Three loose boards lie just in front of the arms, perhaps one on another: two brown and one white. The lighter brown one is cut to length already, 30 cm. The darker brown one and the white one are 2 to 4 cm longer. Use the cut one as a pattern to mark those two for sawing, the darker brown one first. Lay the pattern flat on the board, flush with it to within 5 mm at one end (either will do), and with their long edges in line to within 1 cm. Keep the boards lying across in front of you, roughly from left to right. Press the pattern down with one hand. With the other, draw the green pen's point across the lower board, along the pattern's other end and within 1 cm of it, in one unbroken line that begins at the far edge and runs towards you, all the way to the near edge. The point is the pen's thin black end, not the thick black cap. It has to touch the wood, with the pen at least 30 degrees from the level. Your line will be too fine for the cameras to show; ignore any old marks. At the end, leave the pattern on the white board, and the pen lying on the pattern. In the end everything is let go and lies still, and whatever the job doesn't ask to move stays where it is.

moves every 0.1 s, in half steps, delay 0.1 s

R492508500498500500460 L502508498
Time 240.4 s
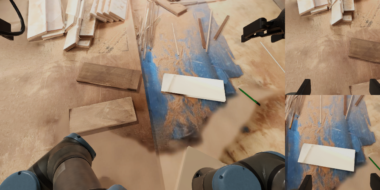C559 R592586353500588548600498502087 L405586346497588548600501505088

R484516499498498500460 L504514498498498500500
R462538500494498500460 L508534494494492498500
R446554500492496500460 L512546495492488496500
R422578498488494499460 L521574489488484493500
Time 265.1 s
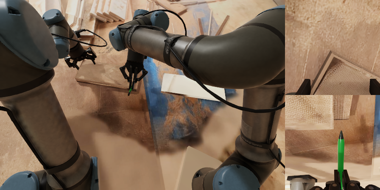C559 R496663358489572431598499483007 L433684403518598506592481533088

R538536632587500484493 L498504498
R538534634589498484493 L498504498
R533530614575498487493 L498504498
R526524593561498489493 L498504498
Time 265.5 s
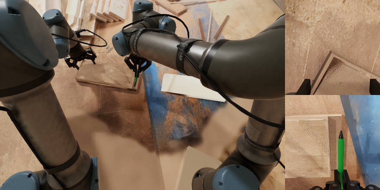C559 R503669381497597476599499483007 L433684403518598506592481533088

R515530557536500494493 L498502498
R510538537524500495493 L498502498
R503548514508500498493 L496500496
R502556504 L496498496
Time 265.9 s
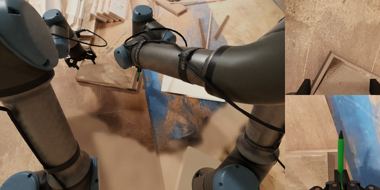C559 R505674391501600500599499483007 L433684403518598506592481533088

R496542500 L496498496
R496530500 L498498498
R494514500
R494508502 L500498498
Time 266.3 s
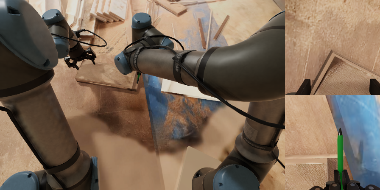C559 R505680392502600501599499483007 L433684402518598505592481534088

R494504502
R494504502 L504498498
R494504502 L504500498
R496502502 L506500498
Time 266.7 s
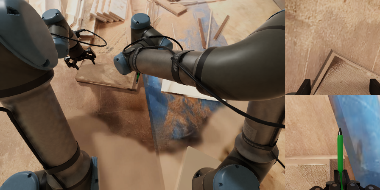C559 R504681392502600501599499483007 L433684402518598505592481534088

R496502502 L506500498
R496502500 L506500500
R496502500 L506500500
R496502500 L506500500
R496502500 L506500500
R496502500 L506500500
R496502500 L506500500
R496502500 L506500500
R496502500 L506500500
R496502500 L506500500
R494502502 L508500500
R494502502 L508500498
R498490502 L514486499
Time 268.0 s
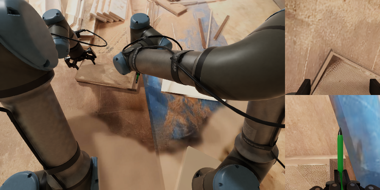C559 R504681392502600500598498483007 L433684402518598505592482534088

R502476500 L520474499
R526458499 L544456498
R544446498 L562450497
R576460495 L594464492502500498500
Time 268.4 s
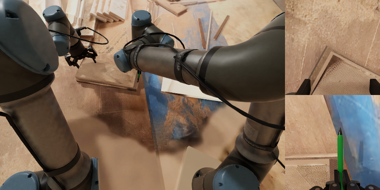C559 R507677392503600500598497483007 L437679402517598505592482534088

R592478492 L611482491
R610494493 L627496488
R610494495 L629496490
R614494493 L631496490
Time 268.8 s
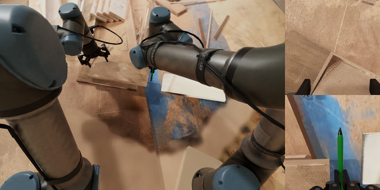C559 R525673390503600500598497483007 L455676400517598506592482534088

R614494493 L631496490
R614494493 L631498488498500498500
R612494493 L631498490
R614494493502498500493 L631500490
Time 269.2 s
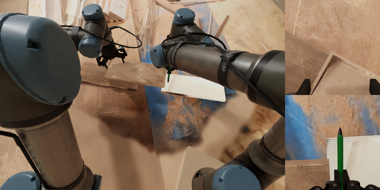C559 R547672389502600500598498483007 L477675398517598506592482535088

R614494493 L631500488
R614494493 L633500488
R614494493 L631498488
R614496493 L631498488
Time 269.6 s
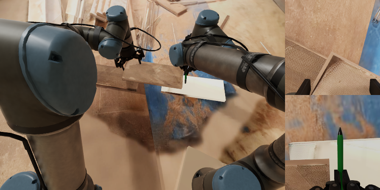C559 R569672387503600500599497483007 L498674397518598506592482535088

R614496493 L631498486500500498500
R614498493 L631500486
R614498493 L631502486
R612514493 L631516486
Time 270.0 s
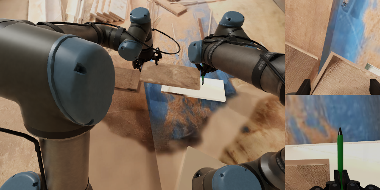C559 R591671385503600501599497483007 L520674395518598506592481535088

R612528493 L631530488
R598548494500498500493 L615548487
R586558494 L603556489
R554552496 L570548491
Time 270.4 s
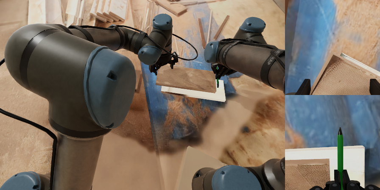C559 R611676384503600501599497484007 L540680393517598506592482535088

R536538498 L552534494
R510518500 L528516495
R502510500 L520506497
R494504500 L512500497
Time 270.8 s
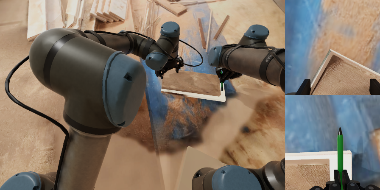C559 R618682384504600501599497484007 L547686392517598506592482535088

R494502500 L512498497
R494502500 L510500496
R494502502 L510500496
R494502502 L512500497
R494502502 L512500497
R494502502 L510500496500500496500
R494502500 L510498496
R494508500 L510504496
R494514500 L510508496
R494524502 L510518496
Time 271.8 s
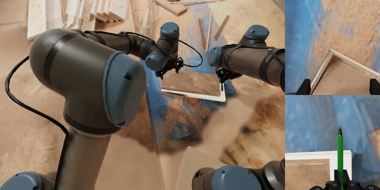C559 R618682383504600501599497484007 L547686392518598506592481535088

R494528500 L510524496
R496524500 L510520496
R496514500 L508512496
R500508500 L504504498
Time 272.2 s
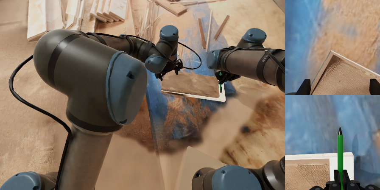C559 R618686383504600501599497484007 L547690392518598506592481535088

R504504498 L500504498
R504504498 L498506500
R504502498 L496508500
L498510500
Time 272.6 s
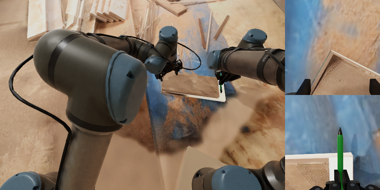C559 R618686383503600501599497484007 L547690392519598506592480535088

L500510500
L502510500
L500506498
L500506498
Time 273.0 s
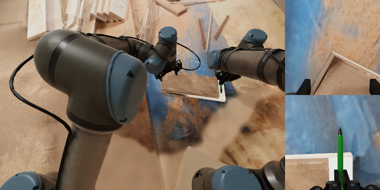C559 R619686383503600501599497484007 L547691392519598506591480535088

L500506498
L500506498
L500506498
L500506498
L500506498
R502486502 L500506498
R502472502 L500506498
R500460502494500502493 L500506498
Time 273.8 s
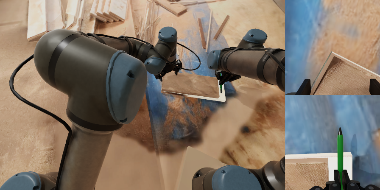C559 R619686383503600500599497484007 L547691392519598506591480535088

R498456500488500501493 L500508498
R496464502464500506493 L500508498
R496472500446502510493 L500508498
R494474504415502514493 L500508498
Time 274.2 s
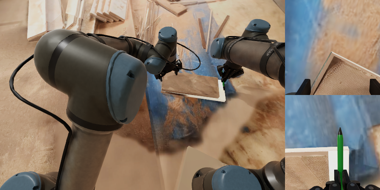C559 R618679383501599487599497484007 L547691392519598506591480535088

R492470500399504515493 L500506498
R492468504399502515493 L500506498
R492472502407504514493 L500508498
R496480502435502511493 L500508498
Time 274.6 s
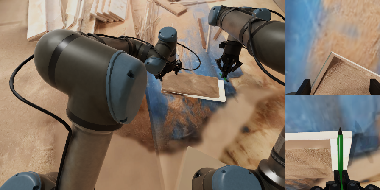C559 R617673383492575434599497484007 L547691392519598506591480535088

R496488502458502506493 L500508498
R498496500484500503493 L500506498
R498500500494500502493 L500506498
L500508498
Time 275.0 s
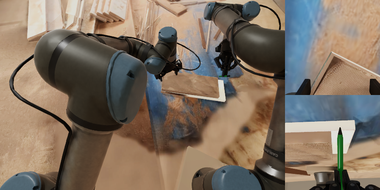C559 R617671384488556418599497484007 L547691393519598506591480535088

L500508498
L500508498
L500506498
L500506498
L500508498
L500508496
L500508498
R498500498 L500508498
R494500498 L500508496
R492506490 L498508496
R491510484 L498508496
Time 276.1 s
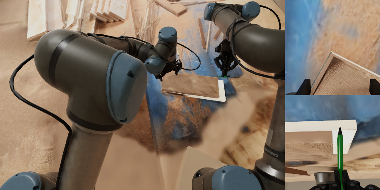C559 R616671383488556418599498484007 L547691393519598506591480535088

R493514480 L498508496
R495512484 L498508496
R497508484 L498508496
R499504484 L500508496
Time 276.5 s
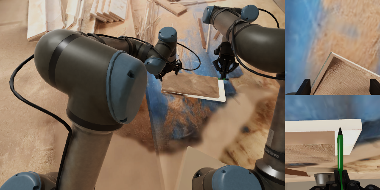C559 R615674380488556418599498484007 L547691393519598507591479535088

R497502476 L500508496
R495502470 L498508496
R494502462 L498508496
R492502460 L498508496
